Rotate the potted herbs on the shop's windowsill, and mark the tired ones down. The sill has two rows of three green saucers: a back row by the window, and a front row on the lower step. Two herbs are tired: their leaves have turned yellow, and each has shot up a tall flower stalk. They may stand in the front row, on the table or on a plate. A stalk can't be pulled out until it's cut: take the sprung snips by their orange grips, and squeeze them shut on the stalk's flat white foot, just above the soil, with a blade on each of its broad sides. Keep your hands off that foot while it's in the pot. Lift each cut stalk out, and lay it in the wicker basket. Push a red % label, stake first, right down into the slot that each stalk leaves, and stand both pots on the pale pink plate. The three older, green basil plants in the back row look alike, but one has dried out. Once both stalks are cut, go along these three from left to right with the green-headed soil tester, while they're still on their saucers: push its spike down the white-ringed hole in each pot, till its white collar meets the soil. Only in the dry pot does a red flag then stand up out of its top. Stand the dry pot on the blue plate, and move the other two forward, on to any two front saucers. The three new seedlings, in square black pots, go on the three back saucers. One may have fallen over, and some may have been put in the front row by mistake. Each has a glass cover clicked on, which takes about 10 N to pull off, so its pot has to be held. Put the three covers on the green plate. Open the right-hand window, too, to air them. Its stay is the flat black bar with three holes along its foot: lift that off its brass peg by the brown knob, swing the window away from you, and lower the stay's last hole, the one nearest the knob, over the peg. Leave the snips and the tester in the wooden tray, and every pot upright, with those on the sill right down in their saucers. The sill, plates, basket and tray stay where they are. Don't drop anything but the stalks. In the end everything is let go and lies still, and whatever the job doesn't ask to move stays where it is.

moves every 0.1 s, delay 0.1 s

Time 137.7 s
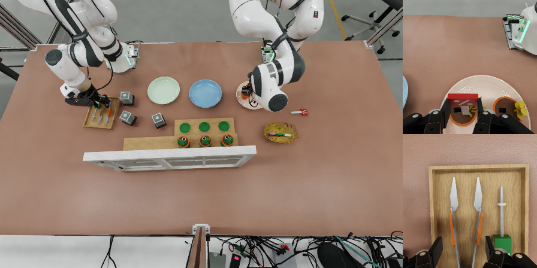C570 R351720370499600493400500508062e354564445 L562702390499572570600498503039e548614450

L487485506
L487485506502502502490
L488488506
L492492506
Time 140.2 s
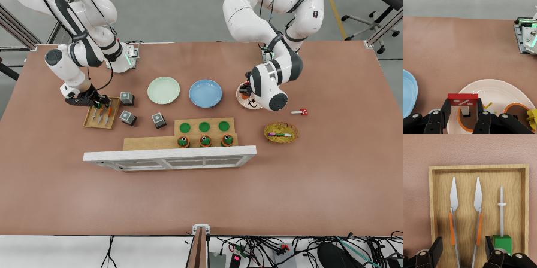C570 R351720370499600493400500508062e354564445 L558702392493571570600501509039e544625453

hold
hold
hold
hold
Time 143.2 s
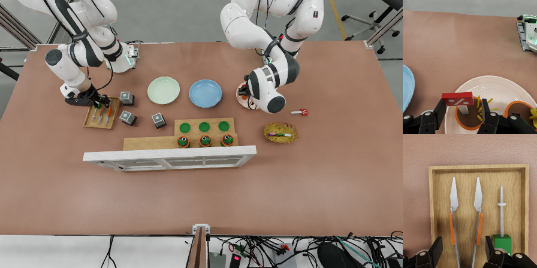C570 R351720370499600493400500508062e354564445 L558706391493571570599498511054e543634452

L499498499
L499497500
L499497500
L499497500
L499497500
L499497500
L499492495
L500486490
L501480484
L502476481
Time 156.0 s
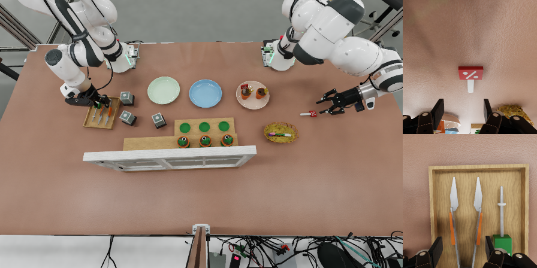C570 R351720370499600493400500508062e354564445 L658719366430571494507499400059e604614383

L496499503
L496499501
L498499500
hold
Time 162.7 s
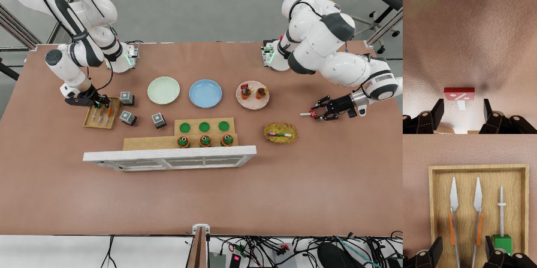C570 R351720370499600493400500508062e354564445 L656730362429570493508499400059e603625379

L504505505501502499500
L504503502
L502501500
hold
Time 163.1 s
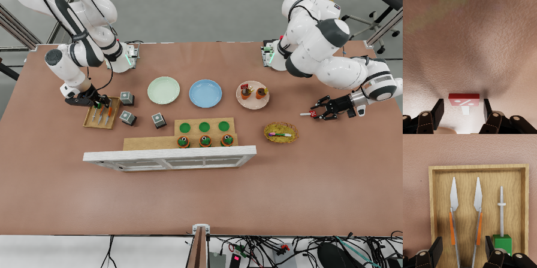C570 R351720370499600493400500508062e354564445 L656731363429570496507501400059e602629379

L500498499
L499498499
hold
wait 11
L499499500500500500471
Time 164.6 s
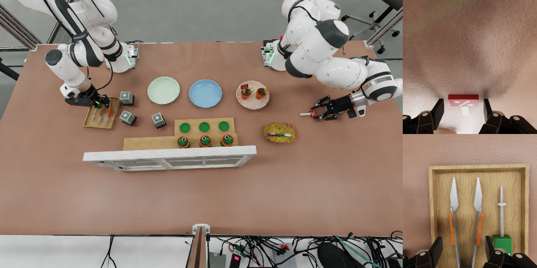C570 R351720370499600493400500508062e354564445 L657731363429571496506501400059e602629378

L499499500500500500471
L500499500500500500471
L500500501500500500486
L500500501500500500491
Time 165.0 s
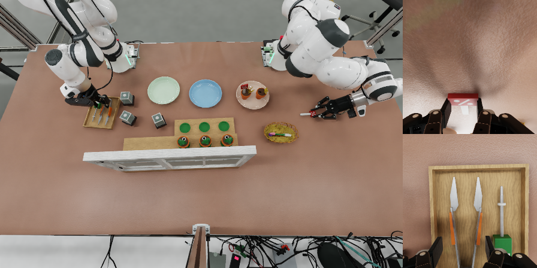C570 R351720370499600493400500508062e354564445 L656731363429570495507500400039e602629379

L501501501501500500491
L501501501501500500491
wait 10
L500491499
L500482499
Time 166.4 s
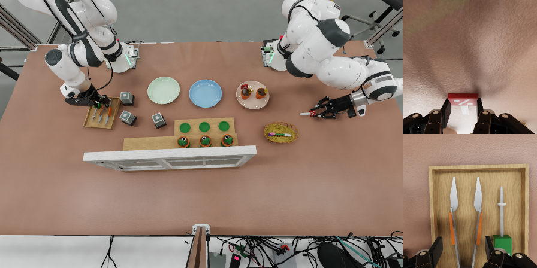C570 R351720370499600493400500508062e354564445 L656731364429570496507501400039e602628379

L498473495502498497490
L497467491504495495490
L488461486509491491490
L480459484512488488490
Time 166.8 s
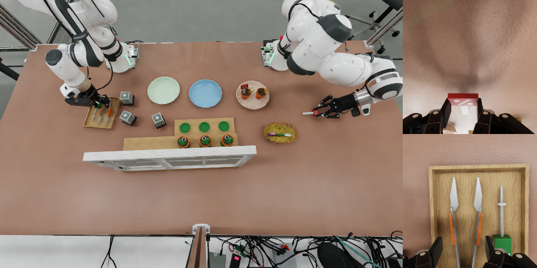C570 R351720370499600493400500508062e354564445 L658725362431572496509503400039e600625380

L470460486515486485490
L465462490516485483490
L461466495516485482490
L460469499515484482490
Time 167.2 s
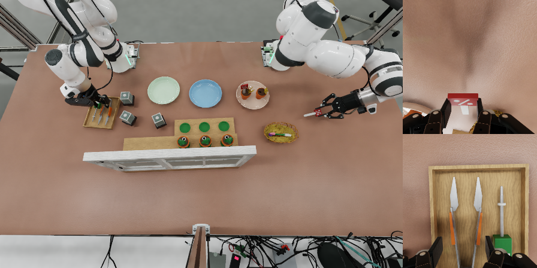C570 R351720370499600493400500508062e354564445 L650713356441580500524517404039e586620388

L459473503515484482490e433502555
L460476506515485481490e438507556
L473484506510490486490
L472486507510490486490
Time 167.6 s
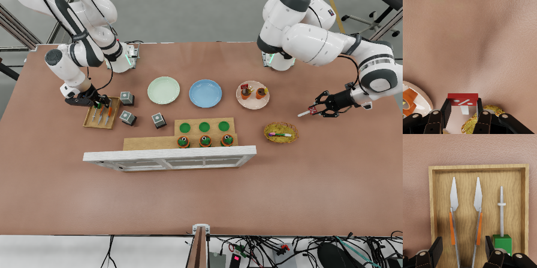C570 R351720370499600493400500508062e354564445 L637705355453588506541528413039e569617402

L472486509511488485490
L481489508509490486490
L476489509510490484490
L472489512512489482490e464529543
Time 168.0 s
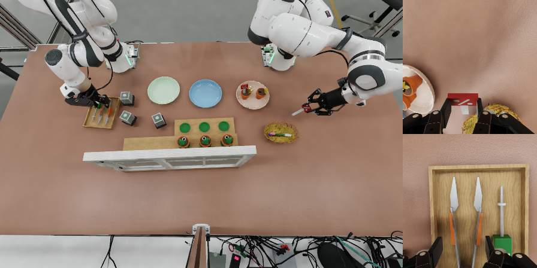C570 R351720370499600493400500508062e354564445 L628701356460591512553534423039e560617412

L479491510509492484490e470528536
L473490511509491483490
L470490513511490482490
L478492511508492485490
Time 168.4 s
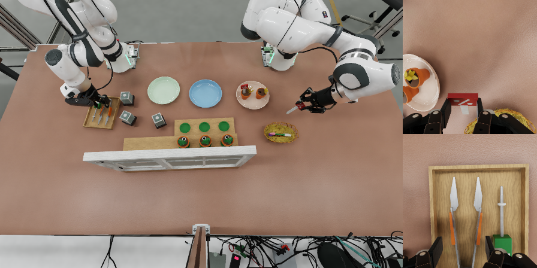C570 R351720370499600493400500508062e354564445 L619699358469593520565536433039e554619422

L473491513510492484490e479526534
L469490515512490483490e481524534
L474490511509492487490
L469490513510491486490
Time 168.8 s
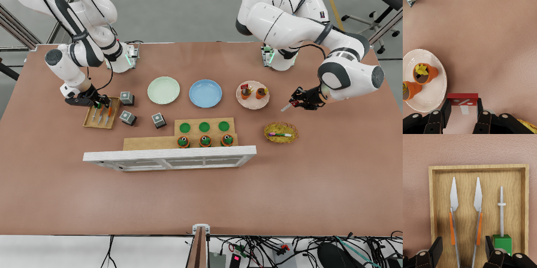C570 R351720370499600493400500508062e354564445 L611698362478593529576534445039e550621430

L466491517511489485490
L474492514509491487490e488520522
L471494516510491485490e488520523
L468495520512490484490
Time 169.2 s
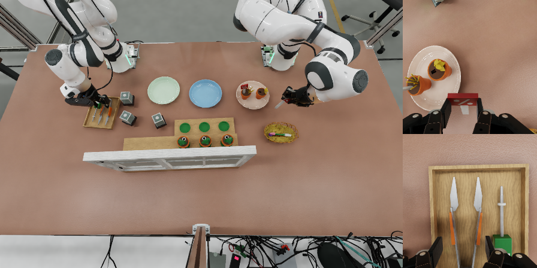C570 R351720370499600493400500508062e354564445 L602696366484592537585532457039e548621436

L474497517510492487490
L471499520511492486490
L469500523512490484490
L476501519510492487490e492519514
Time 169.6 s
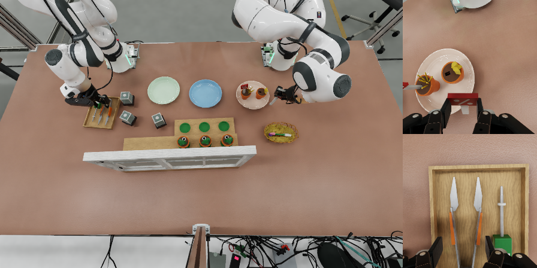C570 R351720370499600493400500508062e354564445 L593695371489588546592527470039e547621441

L475502523511491485490e492519516
L474503528512490484490
L478502524510492487490
L481503526509493488490
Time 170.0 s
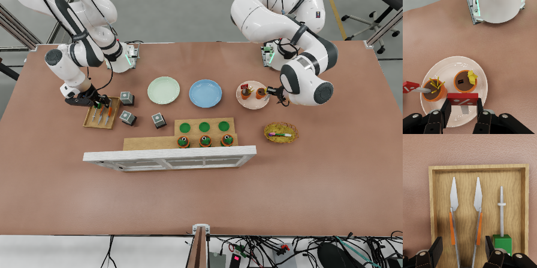C570 R351720370499600493400500508062e354564445 L585695377494583556597519483039e546622444

L485504526509493488490
L487504527509492488490e494518513
L490504522507494489490e494518512
L493504520506495491490
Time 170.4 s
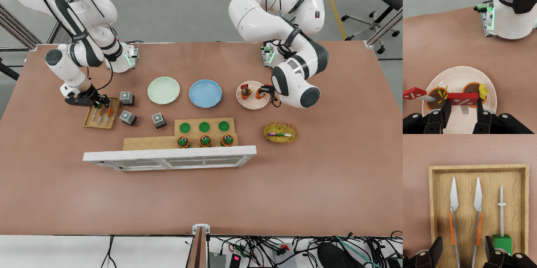C570 R351720370499600493400500508062e354564445 L581696383496577563599511493039e545623446

L495503518505496492490
L497503517505497493490
L498503516504497493490
L498503516504497494490
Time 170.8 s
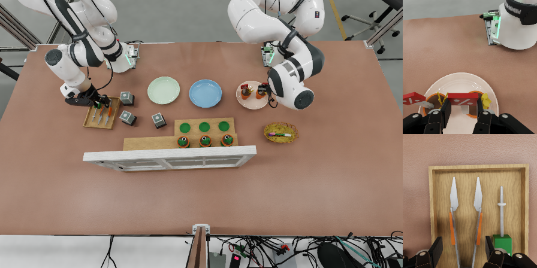C570 R351720370499600493400500508062e354564445 L579697387497574567600506498039e545623447

L498503516503497494490
L499503516503497494490
L500503514502498494490
L500503511501499495490
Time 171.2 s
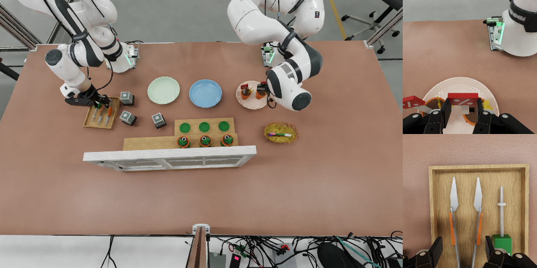C570 R351720370499600493400500508062e354564445 L579698389497571570600503502039e545624447

L501502509500500496490
L501502509500500496490
L501502508500501496490
L501502508500501496490
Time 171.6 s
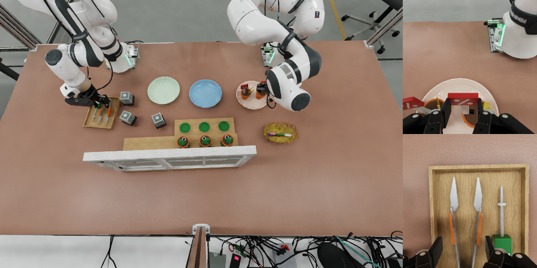C570 R351720370499600493400500508062e354564445 L579698390497570571600502502039e545624447

L502502506499501496490
L504503503498500497490
L504503501498500497490
L504502498
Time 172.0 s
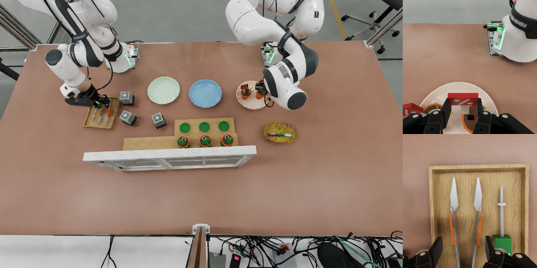C570 R351720370499600493400500508062e354564445 L578698393500570572600499501039e544627449

L501502497
L499502497
L498501498
L498500499
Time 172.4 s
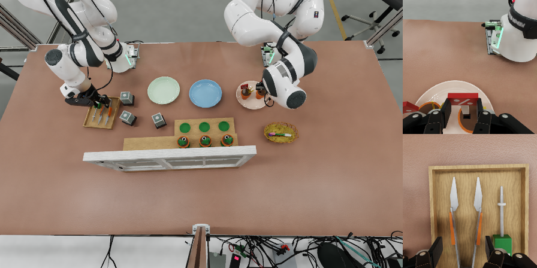C570 R351720370499600493400500508062e354564445 L579698392501571570600497502039e543630450

hold
hold
hold
hold
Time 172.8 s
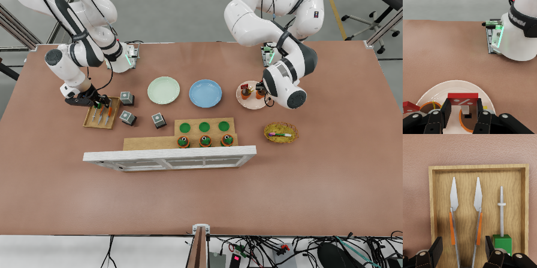C570 R351720370499600493400500508062e354564445 L579699392500571570600498501039e543630450

L501502499
L503504498
L504505498
L504507499
L503509499
L502509500
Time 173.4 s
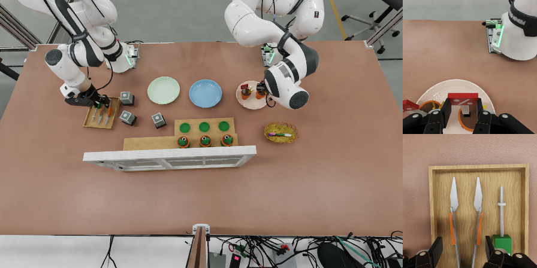C570 R351720370499600493400500508062e354564445 L580699392499571570600499502039e543630449

L502508500
L502507499
L503506499
L503506499
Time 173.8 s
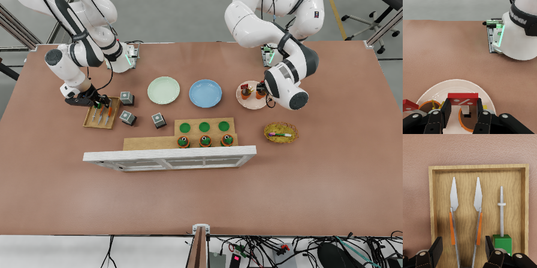C570 R351720370499600493400500508062e354564445 L580700392499571571600500502039e543630449

L503505499
L502504498
L501502498
hold
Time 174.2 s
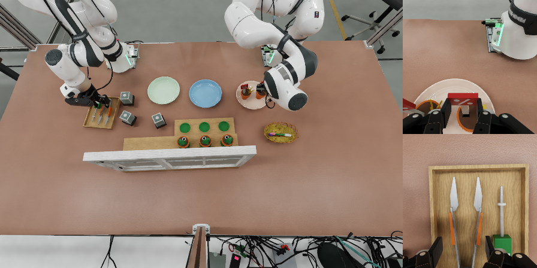C570 R351720370499600493400500508062e354564445 L580701392499571571600499502039e543630448

hold
L500501499
L500502500
L499504500
L499505500
L500507500
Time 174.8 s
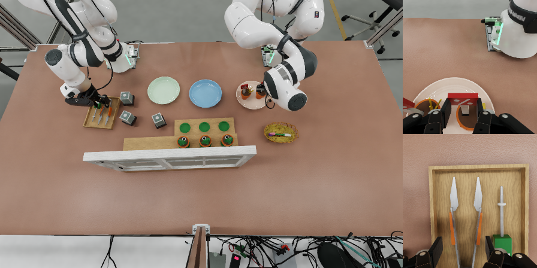C570 R351720370499600493400500508062e354564445 L580702392500571571600499502039e543631448

L500509500
L500508500
L500509500
L501509500
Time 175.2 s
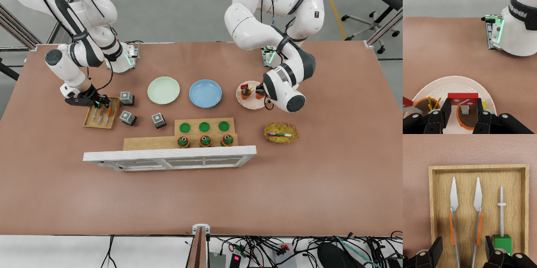C570 R351720370499600493400500508062e354564445 L580704392500571571600499501039e543631448

L501509500
L501506500
L501504501
L500500500500500500490
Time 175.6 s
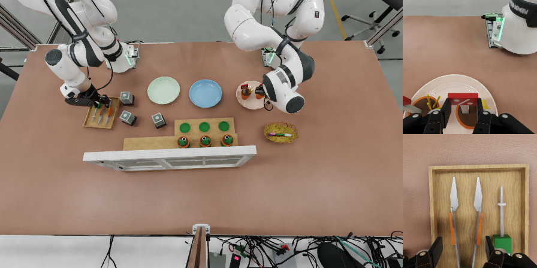C570 R351720370499600493400500508062e354564445 L580706391499571571600500501039e543631448

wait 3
L500500500500500500515
L500500500500500500515
L500500500500500500515
L500500500500500500508
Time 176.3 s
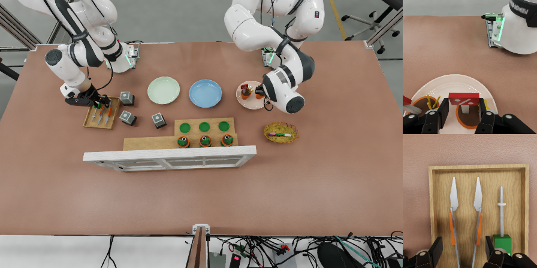C570 R351720370499600493400500508062e354564445 L580706391499571571600500501050e543631448

hold
hold
hold
hold
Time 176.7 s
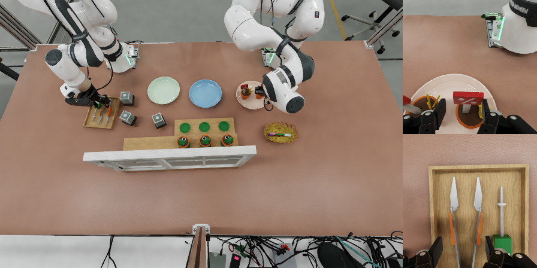C570 R351720370499600493400500508062e354564445 L580706391499571571600500501054e543632448

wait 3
L499494496
L499489491
L499483486
L500479482
L500476479
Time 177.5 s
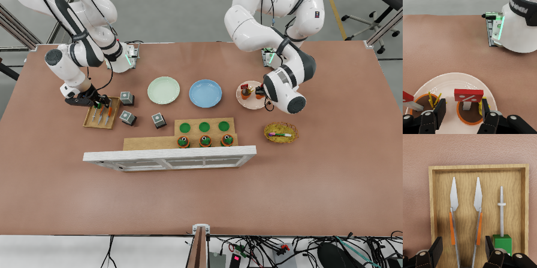C570 R351720370499600493400500508062e354564445 L580704389499572570600500502054e543632446

L502474478
L502478484
L502483491503501498500
L502488497503501499500
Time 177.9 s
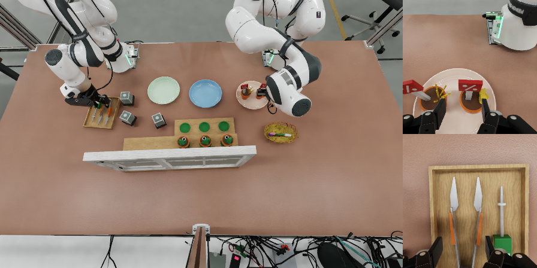C570 R351720370499600493400500508062e354564445 L580700383498572569600501502054e544631441

L502490501
L502491502
L502491502
L500492501
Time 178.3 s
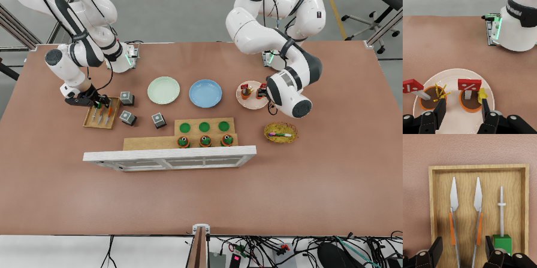C570 R351720370499600493400500508062e354564445 L580699383499571570600500502054e545631440

L498493500
L498495500
L498496500
L498498500
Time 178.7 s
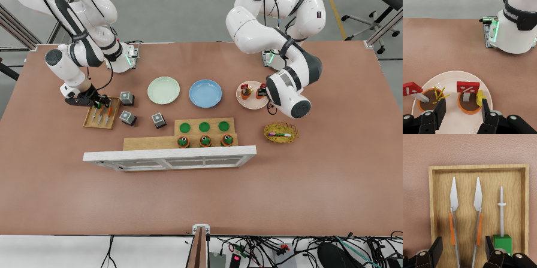C570 R351720370499600493400500508062e354564445 L581698383500570571600499501054e545630440

hold
hold
L500502500
L501503500
